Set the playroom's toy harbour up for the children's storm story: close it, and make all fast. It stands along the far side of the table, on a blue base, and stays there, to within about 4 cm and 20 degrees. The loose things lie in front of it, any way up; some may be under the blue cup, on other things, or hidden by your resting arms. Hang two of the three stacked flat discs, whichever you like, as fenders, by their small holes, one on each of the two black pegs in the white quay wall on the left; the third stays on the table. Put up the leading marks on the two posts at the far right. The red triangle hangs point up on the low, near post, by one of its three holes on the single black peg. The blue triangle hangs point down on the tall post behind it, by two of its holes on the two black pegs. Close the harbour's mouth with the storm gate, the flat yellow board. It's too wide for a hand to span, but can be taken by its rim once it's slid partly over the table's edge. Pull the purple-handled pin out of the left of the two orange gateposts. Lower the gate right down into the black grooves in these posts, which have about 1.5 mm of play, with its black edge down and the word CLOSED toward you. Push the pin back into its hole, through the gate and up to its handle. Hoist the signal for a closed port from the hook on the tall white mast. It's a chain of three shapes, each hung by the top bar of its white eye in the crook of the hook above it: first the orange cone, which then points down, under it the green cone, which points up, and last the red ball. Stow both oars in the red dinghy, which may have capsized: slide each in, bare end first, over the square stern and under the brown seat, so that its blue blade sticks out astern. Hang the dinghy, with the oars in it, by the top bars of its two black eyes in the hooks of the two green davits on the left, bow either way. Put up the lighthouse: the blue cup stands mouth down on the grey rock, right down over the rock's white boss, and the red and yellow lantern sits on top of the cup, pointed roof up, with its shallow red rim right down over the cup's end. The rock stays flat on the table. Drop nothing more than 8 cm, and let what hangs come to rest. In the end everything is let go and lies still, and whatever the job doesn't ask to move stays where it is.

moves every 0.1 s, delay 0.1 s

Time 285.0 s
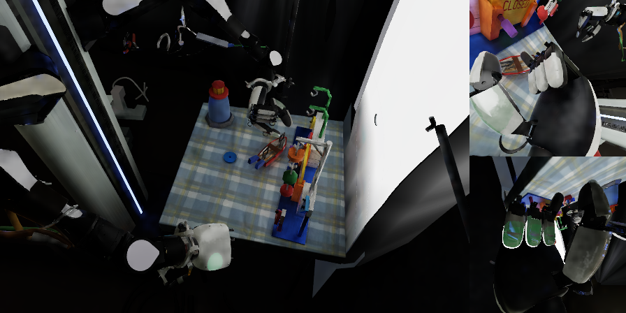C552 R476677330483547587405467499028 L536684419549576457434500425038

R496498491501502504500 L498508499
R498499493 L498505499
R498500497 L499503499
R499500499 L499501499
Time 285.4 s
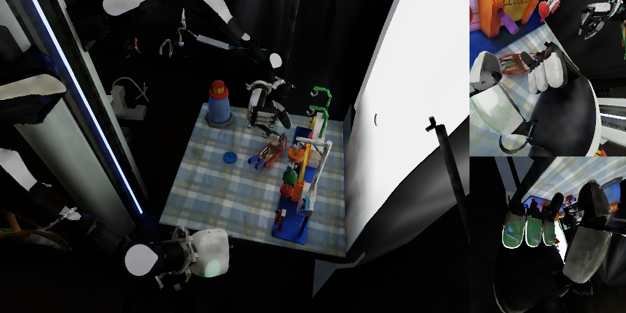C552 R475677328483545587407464501028 L536686419549576457434500425038

hold
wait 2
L501508498500501501500
L502514497500502502500
L502517496
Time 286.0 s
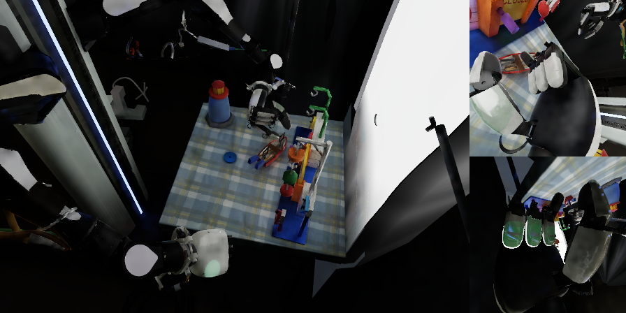C552 R475677328483545588407464500028 L536688419548576456433499426038

L500511497
L499509497
L500508498501501501500
L501509499
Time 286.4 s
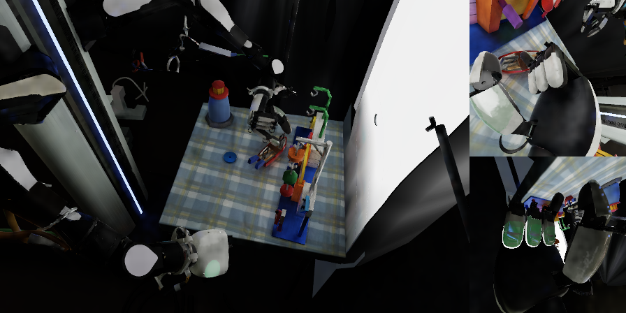C552 R475677328483545588407464500028 L537691418547577456433499426038

L501506498
L500507499
L499508499
L499509500
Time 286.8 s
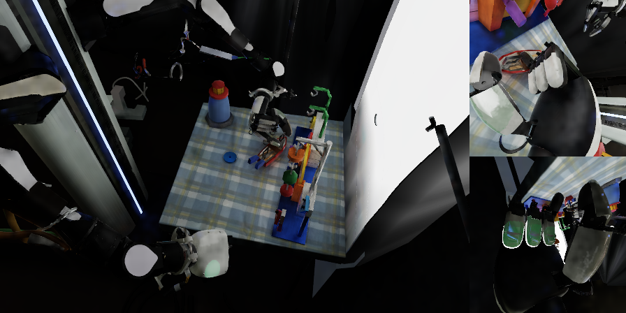C552 R475677328483545587407464500028 L537694418546577456432499426038

L499506499
L500502499
hold
L500501500500500500470
